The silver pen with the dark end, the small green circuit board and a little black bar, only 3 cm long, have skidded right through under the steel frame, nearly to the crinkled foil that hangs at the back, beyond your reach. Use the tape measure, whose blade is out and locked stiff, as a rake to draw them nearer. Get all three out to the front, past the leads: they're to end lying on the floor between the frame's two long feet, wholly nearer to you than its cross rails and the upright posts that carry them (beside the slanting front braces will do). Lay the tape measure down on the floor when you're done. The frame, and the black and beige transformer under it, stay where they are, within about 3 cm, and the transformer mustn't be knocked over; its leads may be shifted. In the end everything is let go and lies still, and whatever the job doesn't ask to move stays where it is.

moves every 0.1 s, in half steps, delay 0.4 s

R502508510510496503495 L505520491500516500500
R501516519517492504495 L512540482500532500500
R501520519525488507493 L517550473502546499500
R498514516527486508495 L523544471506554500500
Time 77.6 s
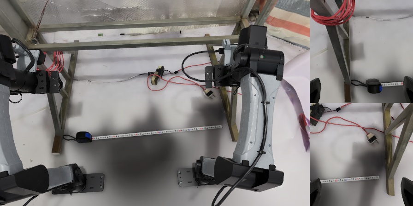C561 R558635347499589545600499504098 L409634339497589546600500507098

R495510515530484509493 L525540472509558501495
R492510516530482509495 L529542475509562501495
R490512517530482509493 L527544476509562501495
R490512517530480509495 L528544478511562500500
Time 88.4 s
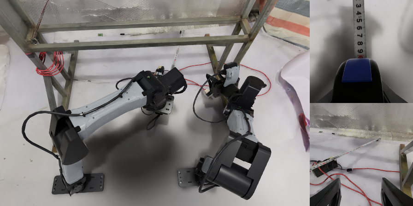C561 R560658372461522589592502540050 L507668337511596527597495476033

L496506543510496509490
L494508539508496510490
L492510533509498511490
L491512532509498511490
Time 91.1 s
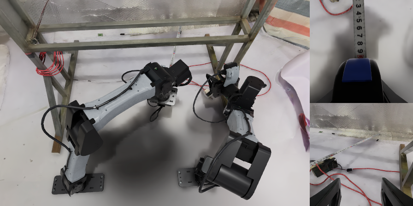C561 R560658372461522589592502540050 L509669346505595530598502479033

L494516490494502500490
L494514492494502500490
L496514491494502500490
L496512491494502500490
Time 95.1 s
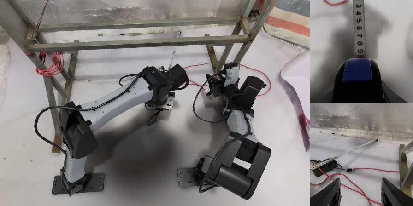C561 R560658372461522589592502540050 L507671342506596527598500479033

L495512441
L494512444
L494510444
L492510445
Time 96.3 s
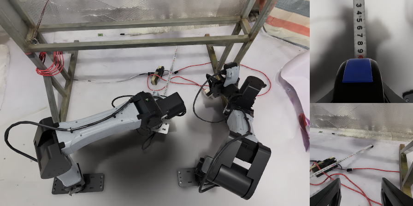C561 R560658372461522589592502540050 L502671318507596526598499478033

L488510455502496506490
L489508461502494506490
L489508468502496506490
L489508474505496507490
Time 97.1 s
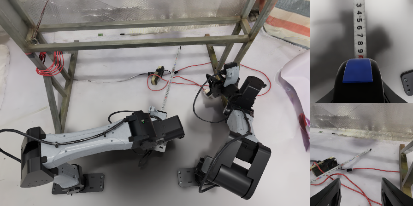C561 R560658372461522589592502540050 L500671303509596526597497477033

L479482534514490503490
L473492554515484500490
L460502566515478500490
L445516572513476505490
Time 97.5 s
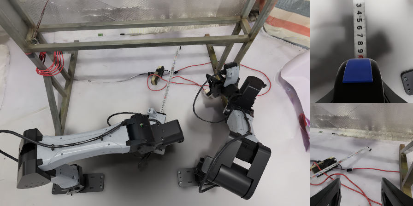C561 R560658372461522589592502540050 L499669303508595529598499478033

L441522572510478509490
L443522573507480508490
L443520573506482508490
L443518571504484509490
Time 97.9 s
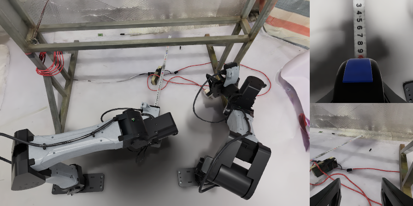C561 R560658372461522589592502540050 L494668311508593535599496488033

L458514552502490510490
L466512544499492509490
L473512539497494508490
L474514541497492508490
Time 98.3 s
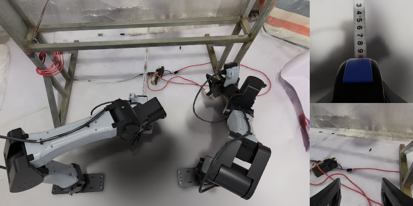C561 R560658372461522589592502540050 L486670321504593538600496500033

L481514538496494506490
L492514527496498506490
L500516526493498505490
L504516524491498504490
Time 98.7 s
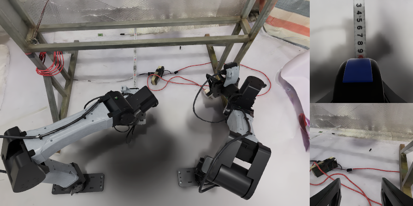C561 R560658372461522589592502540050 L479671329499592538600498507033

L505516528488498503490
L507512523490500502490
L509516516493500503490
L508522510495502504490
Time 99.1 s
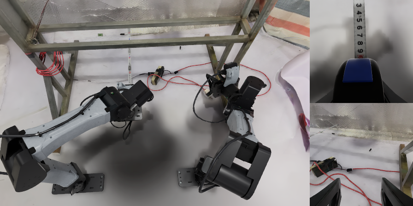C561 R560658372461522589592502540050 L476671332498593537599499510033

L508526510495500504490
L506526508496500506490
L502526506492500507490
L502528504492500507490
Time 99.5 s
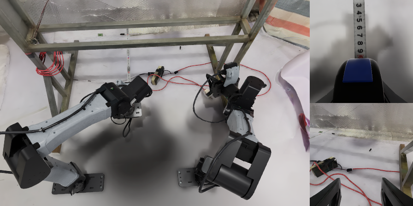C561 R560658372461522589592502540050 L476672334498594535599498511033

L502528504492500507490
L502526504492500507490
L502526504492500507490
L502520504494500507490
L503508503
hold
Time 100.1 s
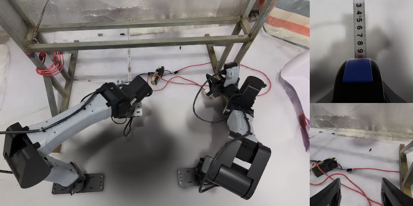C561 R560658372461522589592502540050 L476672335499593536599497511033

L501494502
L501494502
L503494503
L503494503
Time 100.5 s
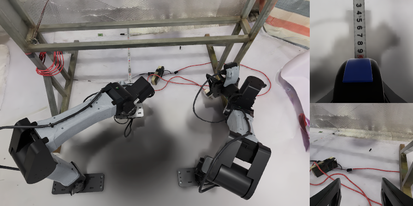C561 R560658372461522589592502540050 L476676335496594533599501511033

L502496504
hold
hold
hold
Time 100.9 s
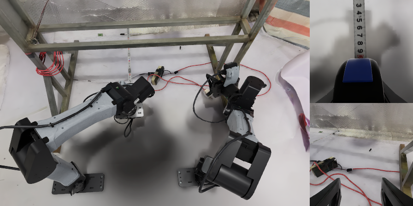C561 R560658372461522589592502540050 L476675335496594533599501511033

L498502501
L496504502499502498490
L492508501497500499490
L489512500
L491514495496500500490
L494516490
L495516487493502499490
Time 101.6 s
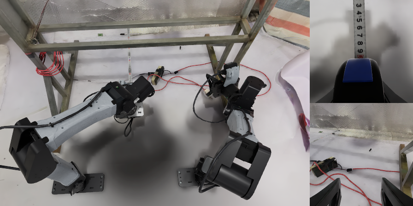C561 R560658372461522589592502540050 L476675336496594533599501511033

L496518484493500499490
L495518483493500499490
L495518478494500500490
L494518474494500500490
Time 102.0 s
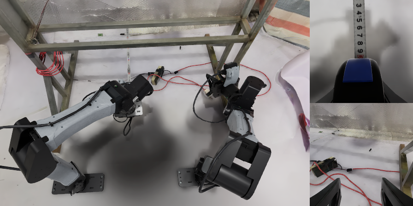C561 R560658372461522589592502540050 L476675336496595532599500512033

L494516470494500500490
L496514463494498500490
L497512460493498499490
L499510451495498498490
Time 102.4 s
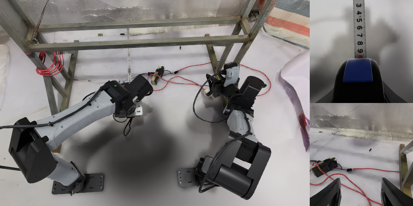C561 R560658372461522589592502540050 L476676336496595531599500511033

L499508444495498498490
L499506435495496498490
L498506432495496498490
L497508425497496497490
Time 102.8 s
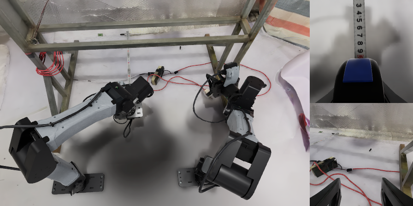C561 R560658372461522589592502540050 L476677334496595530599501512033

L497508424497496497490
L497508424497494499490
L497508425497494499490
L496508426497492499490
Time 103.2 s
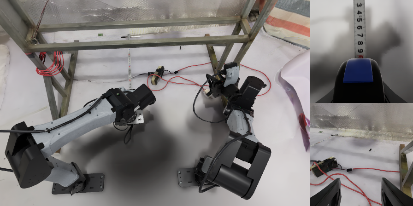C561 R560658372461522589592502540050 L477676326496595530599501511033

L494508427497492499490
L492508428497492499490
L493510429499492498490
L491510430499492498490
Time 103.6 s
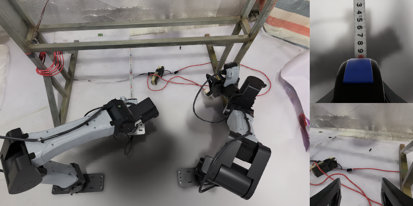C561 R560658372461522589592502540050 L479676317496596529599501510033

L491508430499492498490
L490508433499492498490
L491508435499492498490
L489510435500490500490
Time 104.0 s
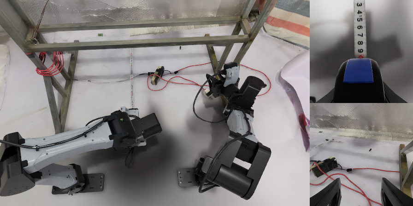C561 R560658372461522589592502540050 L480676306497596529599500510033

L489510435500490500490
L489510435500490500490
L489510437500492500490
L489510442500492500490
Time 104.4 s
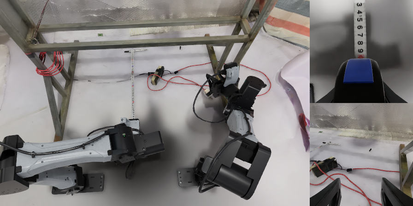C561 R560658372461522589592502540050 L482676295497596529600500510033

L491510445500492500490
L492510454500492500490
L492510460501494502490
L492508471503494503490
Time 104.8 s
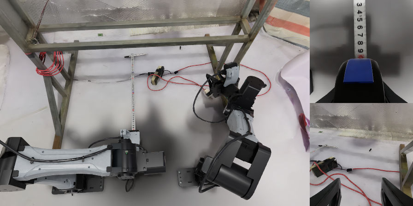C561 R560658372461522589592502540050 L483676285498596529600500510033

L491506478506496504490
L493492492508498503490
L493480505512500504490
L492472533513500501490
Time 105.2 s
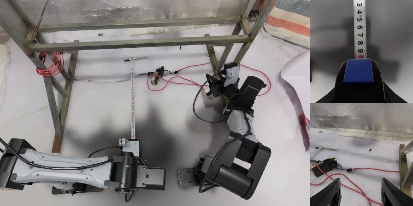C561 R560658372461522589592502540050 L482676279497596529599500510033

L490472556513500499490
L482482577511498500490
L474484589511500500490
L471488592510502498490
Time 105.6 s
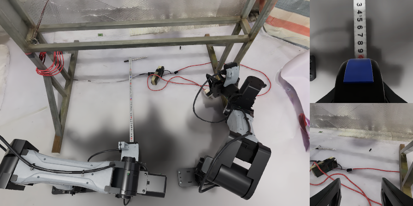C561 R560658372461522589592502540050 L482675278495595531599501510033

L476494562509506501490
L468502559507506506490
L464508565505504507490
L457508580505498507490
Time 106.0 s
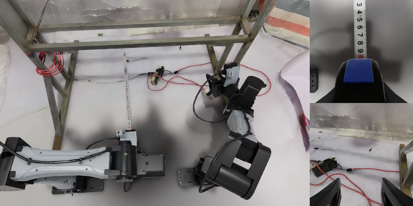C561 R560658372461522589592502540050 L480672289495594534599500515033

L464508554505502507490
L463508552504504505490
L462508561504502505490
L457506574502498504490
